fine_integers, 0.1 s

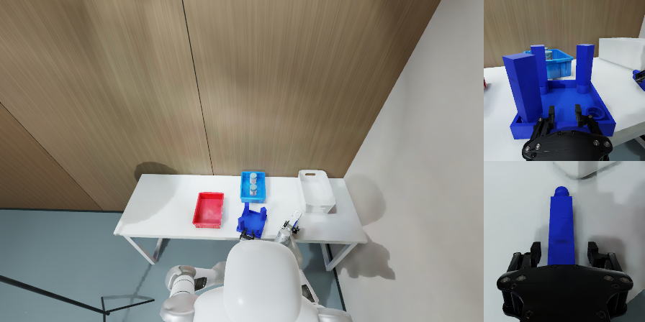R 565 -250 33, 64 -41 -65, -54 -84 0, 54. L 512 24 38, 97 -26 -3, -26 -97 1, 34. Camera -64 29 1269, 69 4 -72, 5 -100 -1
56522,-25018,3272,25457,-7485,11807,5442,51155,2444,3778,21080,-2655,20475,3431

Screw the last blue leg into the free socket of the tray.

56779,-25252,2420,25436,-7419,11842,5522,50548,3197,2227,21576,-2651,20253,3398
